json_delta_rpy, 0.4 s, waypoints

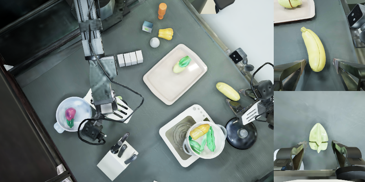R 174 -94 41, 2 1 -100, -42 91 0, 59. L -212 119 18, -1 -69 -73, -100 3 -1, 56. Camera 161 26 758, -12 -17 -98, -82 57 0

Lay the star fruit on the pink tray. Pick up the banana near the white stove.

{"right": {"position": {"x": -2.6, "y": -3.7, "z": -11.7}, "rotation": {"roll": -1.2, "pitch": 0.8, "yaw": 0.1}, "grip": 1.00}, "left": {"position": {"x": 4.7, "y": -4.1, "z": 0.1}, "rotation": {"roll": -0.4, "pitch": 0.5, "yaw": 1.1}, "grip": 0.92}}
